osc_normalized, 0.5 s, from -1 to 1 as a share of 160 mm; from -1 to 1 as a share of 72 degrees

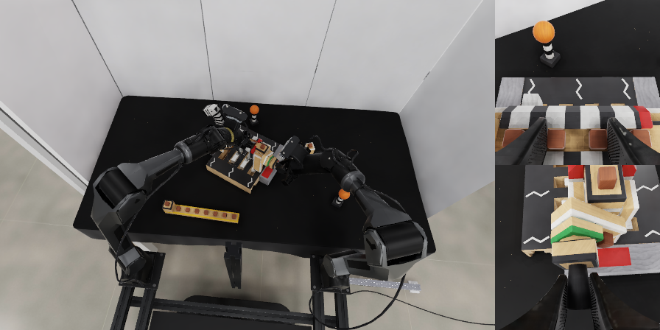R 288 -135 139, 34 55 -77, 85 -53 0, 17. L 394 -4 167, 61 -36 -71, -50 -87 1, 45. Camera -158 -24 922, 50 0 -87, 3 -100 2

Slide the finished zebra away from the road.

[0.013, 0.023, -0.010, 0.000, 0.000, 0.000, 1.00, 0.012, 0.020, -0.035, 0.000, 0.000, 0.000, 1.00]
